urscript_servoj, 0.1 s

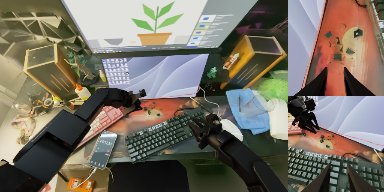R joints 26 21 4 -110 -13 21 19, 391 -171 150, 75 46 -47, 53 -85 1, 28. L joints 23 -15 -34 63 7 -53 -30, 520 48 43, 14 -59 -80, -98 -22 -1, 29. Torso joints 0. Base. Camera 218 24 655, 51 0 -86, -1 -100 -1
servoj([0.4581, 0.3636, 0.0752, -1.9229, -0.2296, 0.3592, 0.3278]) # right
rq_move(182) # right
servoj([0.4081, -0.2663, -0.6019, 1.1047, 0.1269, -0.9217, -0.5303]) # left
rq_move(181) # left
set_torso([0.000])
set_base([0.000, 0.000, 0.0000])

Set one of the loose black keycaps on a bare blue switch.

rq_move(180) # right
servoj([0.4100, -0.2629, -0.6037, 1.0985, 0.1241, -0.9212, -0.5293]) # left
rq_move(178) # left
set_base([0.000, 0.000, 0.0005])
